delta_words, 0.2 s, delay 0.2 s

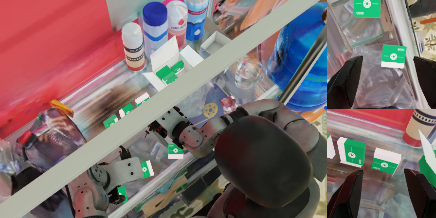R -30 915 389, -66 35 67, 65 -17 74, 46. L -107 895 183, 27 96 9, 31 0 -95, 59. Camera 959, 0 92 39, 100 0 0

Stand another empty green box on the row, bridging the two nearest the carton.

R right 12 up 1 near 24 tipaway 3 ccw 15 tipright 13 L right 0 tipaway 0 open 1
